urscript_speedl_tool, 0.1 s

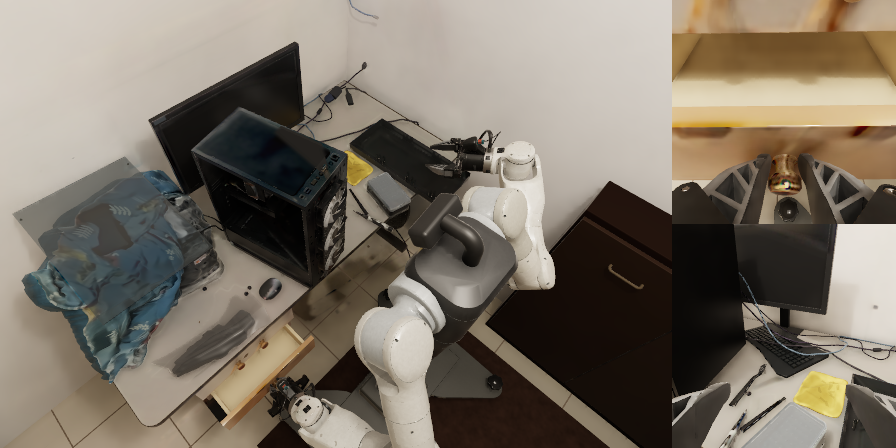R 304 935 872, -93 23 29, 30 0 95, 82. L -181 1351 292, -54 65 54, 71 0 70, 20. Camera 1194, 1 83 56, 100 -1 0

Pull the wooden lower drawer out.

speedl(in_tool([0.000, 0.000, 0.000, 0.00, 0.00, 0.00]), a=5) # right
rq_move(0) # right
speedl(in_tool([-0.041, -0.001, -0.047, 0.00, 0.05, 0.00]), a=5) # left
rq_move(227) # left
